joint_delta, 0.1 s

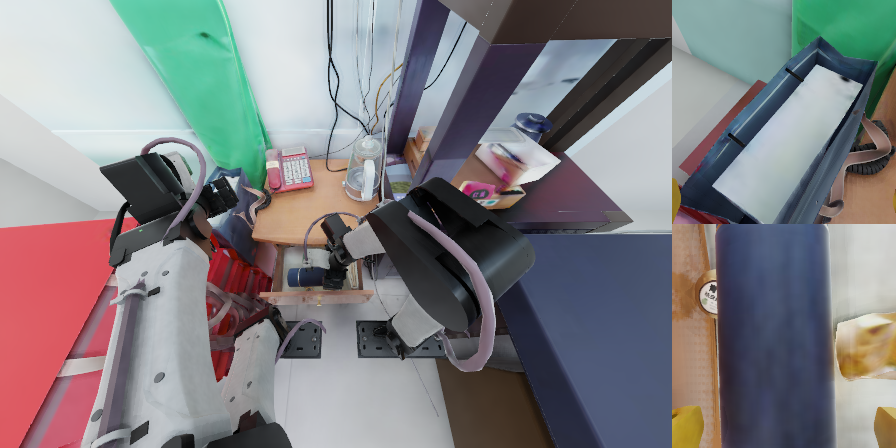R joints 33 100 32 -11 -18 -55, 191 36 308, -1 37 -93, 100 -1 -1, 76. L joints 32 55 43 -20 1 0, 278 321 577, 72 44 -53, 52 -85 0, 92. Camera 0 5 914, 52 0 -85, 0 -100 -1

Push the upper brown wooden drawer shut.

R501431528397505502499 L500500500500500500499
